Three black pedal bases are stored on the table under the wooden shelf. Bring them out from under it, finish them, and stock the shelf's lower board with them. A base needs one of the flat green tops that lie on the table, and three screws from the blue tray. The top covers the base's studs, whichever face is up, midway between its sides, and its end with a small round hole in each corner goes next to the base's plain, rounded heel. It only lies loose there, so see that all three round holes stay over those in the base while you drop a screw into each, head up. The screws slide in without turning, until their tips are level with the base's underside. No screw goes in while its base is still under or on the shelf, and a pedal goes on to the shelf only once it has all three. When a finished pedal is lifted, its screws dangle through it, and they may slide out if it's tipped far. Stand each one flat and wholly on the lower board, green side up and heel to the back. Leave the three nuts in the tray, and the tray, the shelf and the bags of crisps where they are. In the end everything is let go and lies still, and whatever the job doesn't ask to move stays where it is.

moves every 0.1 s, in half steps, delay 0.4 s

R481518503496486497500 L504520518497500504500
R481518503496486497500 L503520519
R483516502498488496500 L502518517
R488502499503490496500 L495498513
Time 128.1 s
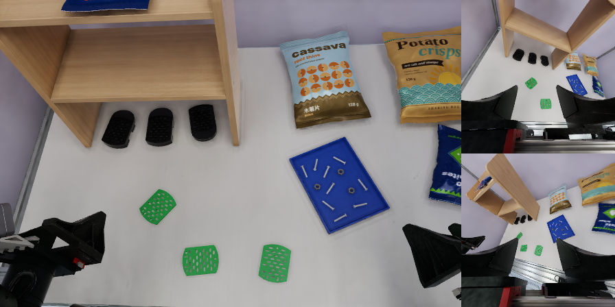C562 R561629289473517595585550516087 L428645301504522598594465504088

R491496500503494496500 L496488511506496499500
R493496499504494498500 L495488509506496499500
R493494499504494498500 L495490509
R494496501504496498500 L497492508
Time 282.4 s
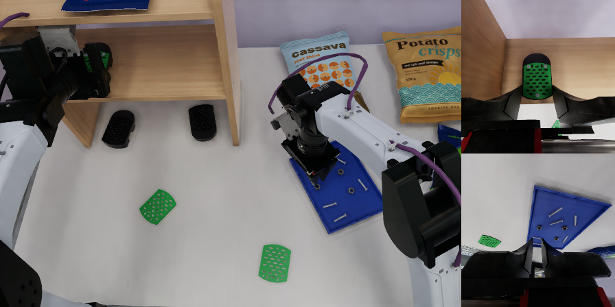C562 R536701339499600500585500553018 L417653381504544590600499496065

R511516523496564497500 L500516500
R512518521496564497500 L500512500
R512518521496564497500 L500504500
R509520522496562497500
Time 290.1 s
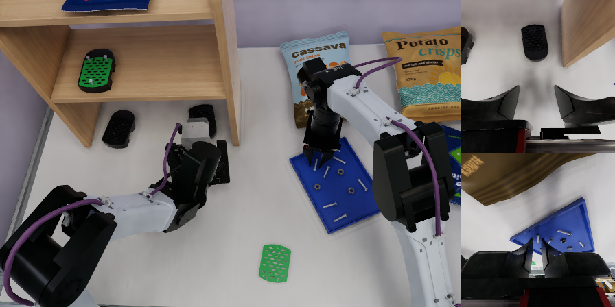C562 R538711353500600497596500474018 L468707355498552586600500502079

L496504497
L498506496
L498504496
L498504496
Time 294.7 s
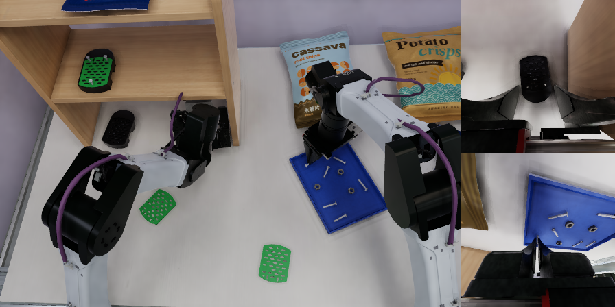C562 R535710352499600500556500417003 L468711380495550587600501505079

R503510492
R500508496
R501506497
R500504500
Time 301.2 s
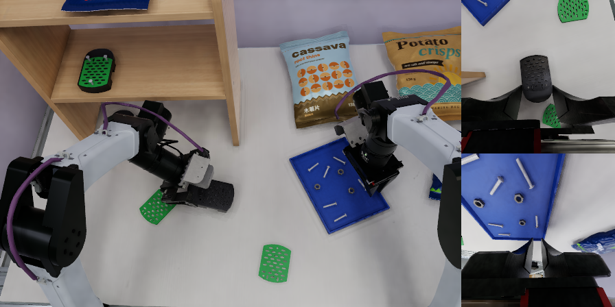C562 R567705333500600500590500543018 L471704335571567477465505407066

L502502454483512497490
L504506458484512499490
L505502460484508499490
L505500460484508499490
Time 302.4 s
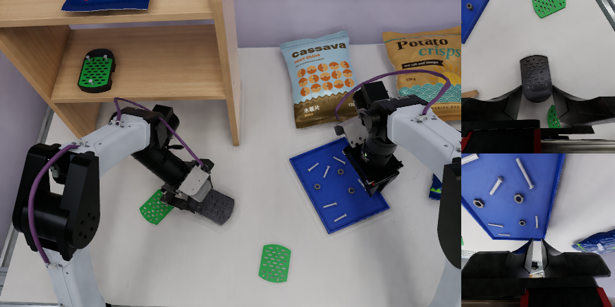C562 R567705333500600500590500543018 L472707331564566462445506417066

L496494493495496498490
L499494503
L502494508
L504494507
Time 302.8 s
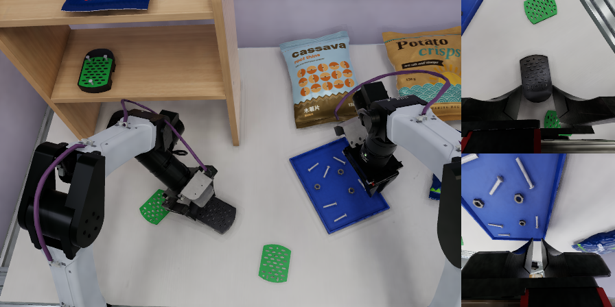C562 R567706333500600499590500543018 L473708326562564455442500419066

L502496508
L502496508
L499496507
L499498507
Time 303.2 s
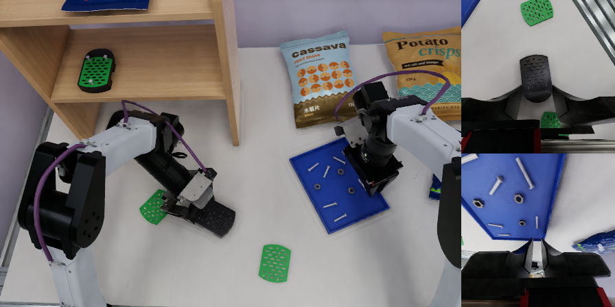C562 R566706333500600499590500543018 L472708325562564454442498419066

L499498507
L500498504
L502498504
L502498504
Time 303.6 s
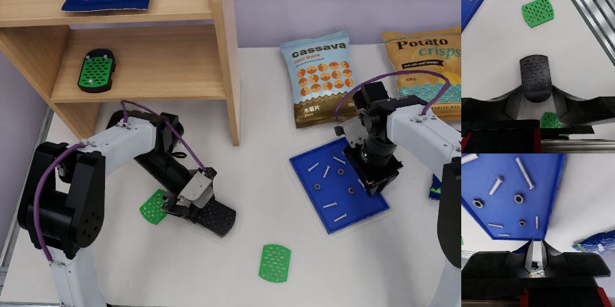C562 R566706333500600499590500543018 L473708325563563454442498418066

L502498504
hold
hold
hold
R492504515500498500500 L500498500500500500518
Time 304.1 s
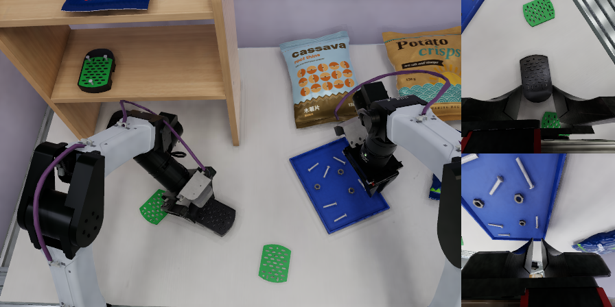C562 R566706333500600499590500543018 L472708326563563455443499418066

R485510532501496502500 L500498500500500500518
R478514546503494501500 L500498500500500500517
R473510558505492502500
R476506547507492501500
R479504535504492500500
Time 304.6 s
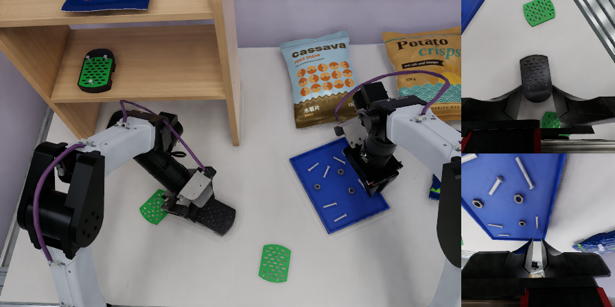C562 R566706333500600498590500543018 L473708326563563455443499418074

R481500520503494501500
R485494519504494500500
R486492516504494500500 L497484504506500499500
R486492516504494500500 L495470504511498499500
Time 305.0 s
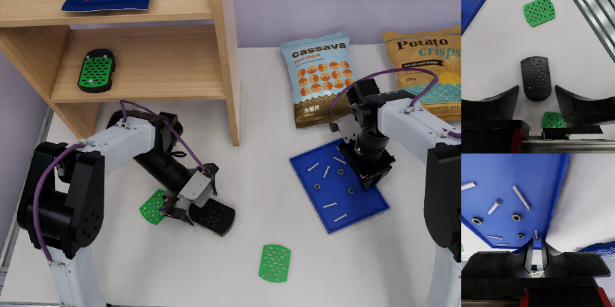C562 R565711338500600497590501543018 L473708326564563455443499418083

R486492516504494500500 L492452506516498497500
R486492516504494500500 L487444506521496497500
R488492512504496500500 L480442505521490497500
R495492507 L474442506521486497500
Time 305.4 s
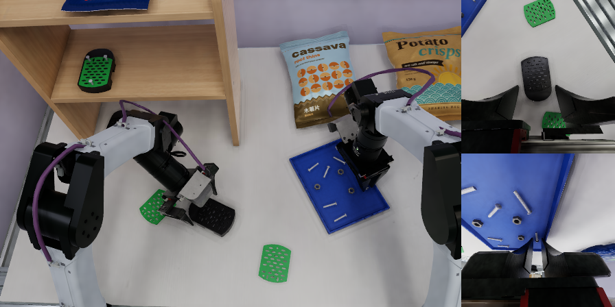C562 R565711339500600496590501544018 L473707326564563456443500418083

R500494504 L467462505514472497500
R502494504 L464482509508462498500
R502494504 L464506504499452498500
R503496501 L469516509496448497500
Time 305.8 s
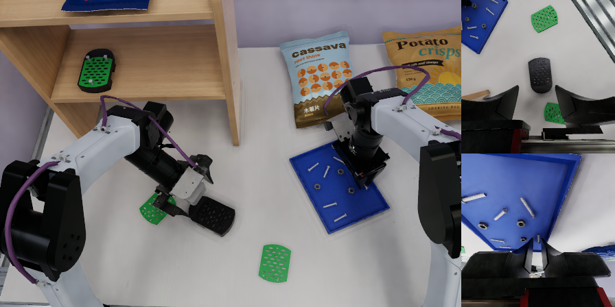C562 R563711340500600498589501545018 L471696328567566466446512417083

R503498501 L471520514496444495500
R502498499 L473518518497444495500
L473516522499442494500
L472514525499442494500
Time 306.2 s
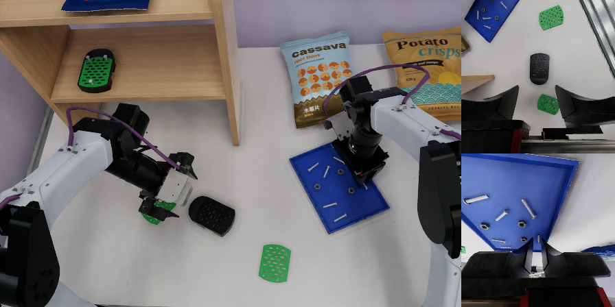C562 R563711341500600498589501545018 L465691327572567482461517409083

L470514526501442493500
L468514527501442493500
L466516526502442495500
L464514527500442496500
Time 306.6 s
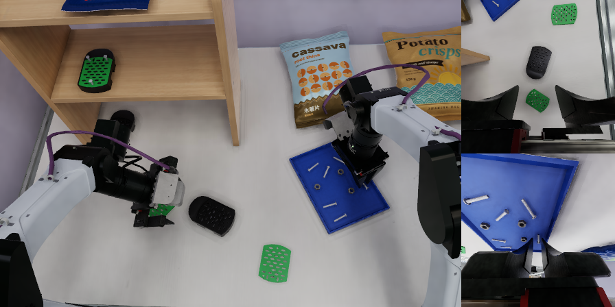C562 R563711341500600498589501545018 L459693325575566499487513402083

L460516528501440497495
L457516530502438499495
L455516531504438498500
L453514532504438500500
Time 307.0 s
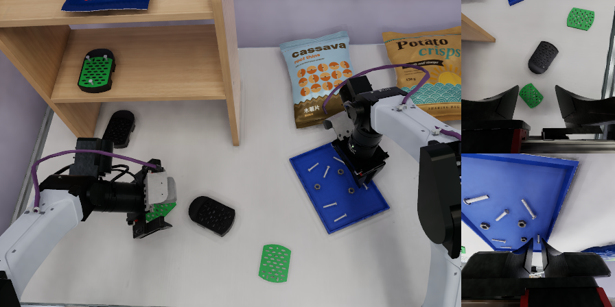C562 R563711341500600498589501545018 L454694324576563519515511402083

L451514533504436500500
L450514534504436500500
L449518532506436499500
L451518533507440501500
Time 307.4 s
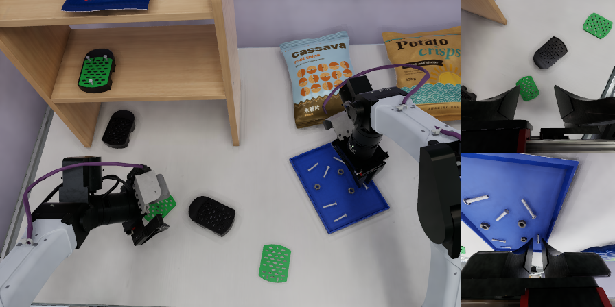C562 R563711341500600498589501545018 L449696323570562537541509409078

L458514532507452501500
L467512532508464503500
L474512533511474504500
L477516529509480505500
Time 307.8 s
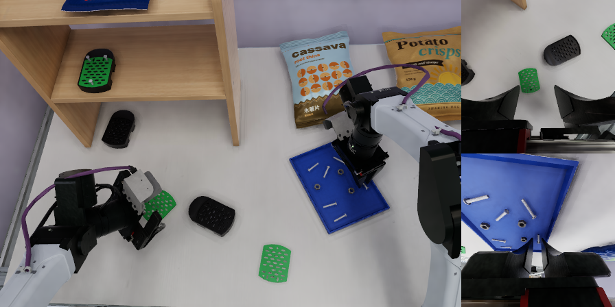C562 R563711341500600498589501545018 L444699322558561553564506423078

L477518527509482505500
L479516526509484505500
L480518523509484505500
L481512525509488505500
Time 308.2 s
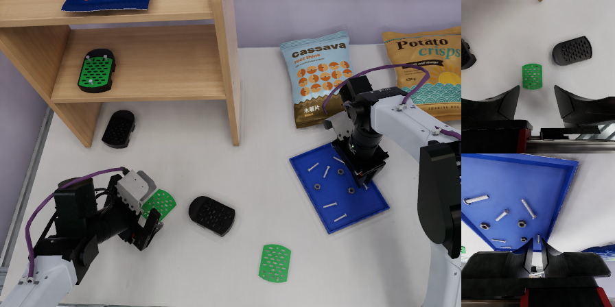C562 R563711341500600498589501545018 L441701323551561561574505433078

L484506526510490506500
L484502526510492506500
L485502523508492507500
L486502520507492505500
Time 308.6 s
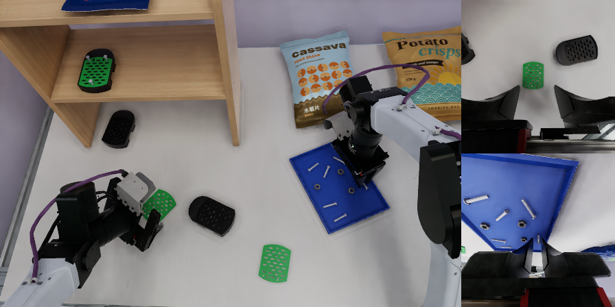C562 R563711341500600498589501545018 L440704323548561563577505436078

L486504520507492505500
L488502517507494505500
L491498513506496504500
L495494512505498502500
